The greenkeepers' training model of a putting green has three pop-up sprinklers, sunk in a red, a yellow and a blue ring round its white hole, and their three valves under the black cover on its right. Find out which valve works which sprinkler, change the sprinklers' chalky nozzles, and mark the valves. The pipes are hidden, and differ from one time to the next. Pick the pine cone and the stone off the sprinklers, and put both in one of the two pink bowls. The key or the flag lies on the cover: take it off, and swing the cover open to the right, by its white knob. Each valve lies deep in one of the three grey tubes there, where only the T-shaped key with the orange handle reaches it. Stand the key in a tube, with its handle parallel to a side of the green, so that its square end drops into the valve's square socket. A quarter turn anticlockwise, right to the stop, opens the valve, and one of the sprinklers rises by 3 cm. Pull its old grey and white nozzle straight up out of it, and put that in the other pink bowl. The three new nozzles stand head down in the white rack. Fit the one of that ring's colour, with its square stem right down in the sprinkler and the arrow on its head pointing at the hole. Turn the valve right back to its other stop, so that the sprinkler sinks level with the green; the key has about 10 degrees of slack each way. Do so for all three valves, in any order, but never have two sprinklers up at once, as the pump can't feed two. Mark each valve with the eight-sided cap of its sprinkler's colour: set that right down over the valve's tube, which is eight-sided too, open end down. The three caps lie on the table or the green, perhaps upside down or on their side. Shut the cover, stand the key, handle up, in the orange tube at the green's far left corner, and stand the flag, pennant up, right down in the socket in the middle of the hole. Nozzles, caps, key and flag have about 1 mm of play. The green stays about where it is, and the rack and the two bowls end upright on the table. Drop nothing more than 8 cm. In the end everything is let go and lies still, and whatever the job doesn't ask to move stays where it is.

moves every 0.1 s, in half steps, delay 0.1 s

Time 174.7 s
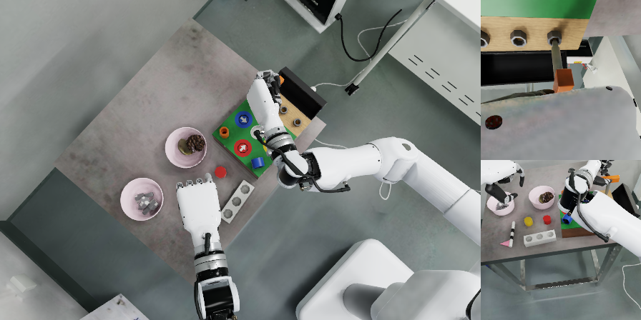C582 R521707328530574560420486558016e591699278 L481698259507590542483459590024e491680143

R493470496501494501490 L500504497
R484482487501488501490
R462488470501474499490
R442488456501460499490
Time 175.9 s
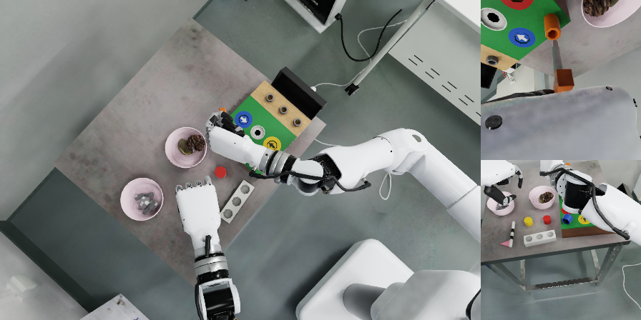C582 R489699302479574564402487484016e595695282 L481698258506591542483460590024e491680142

R500510503
R500506503
hold
hold
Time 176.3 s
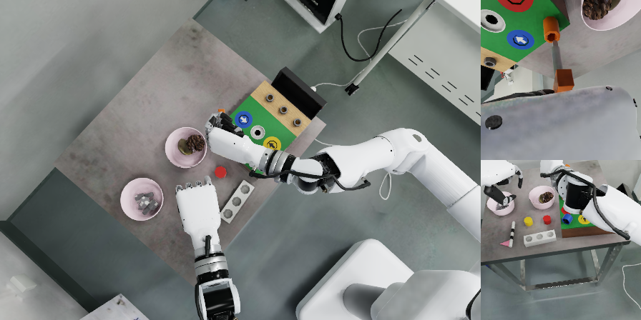C582 R489700302479574564402487483016e595696282 L481698258506591542483460590024e491680142

R500502503499502499490
R500506506500504497490
R499508501
R499508499
R500512500
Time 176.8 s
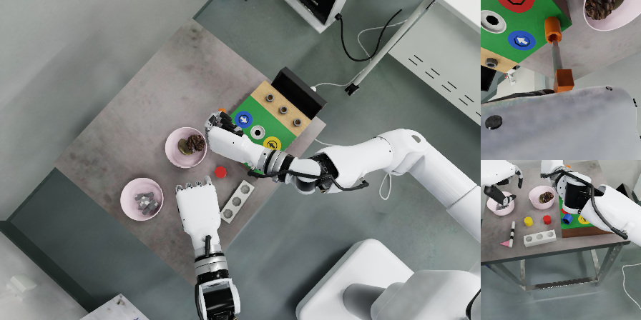C582 R489702302481574564402488485016e594696282 L481698258506591542483460590024e491680142

R500514500
R500514500
R500512500
R501514501
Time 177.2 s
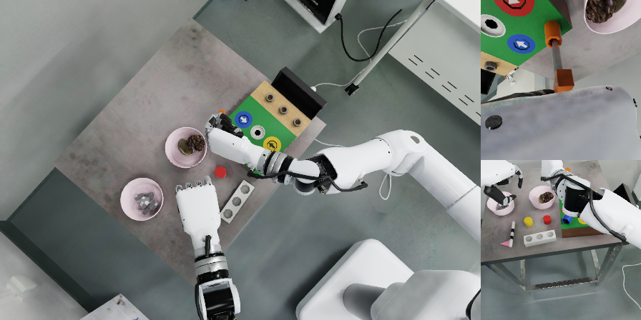C582 R488704302481574564402488485016e595697282 L481698258506591542483460590024e491680142

R501516501
R501516501
R500514500
R501512501
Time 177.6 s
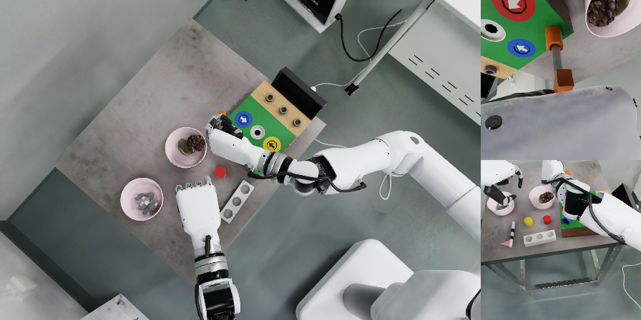C582 R489706302481574564402488484016e595698282 L481698258506591542483460590024e491680142

R501514501
R500514503
R500514500
R501512501
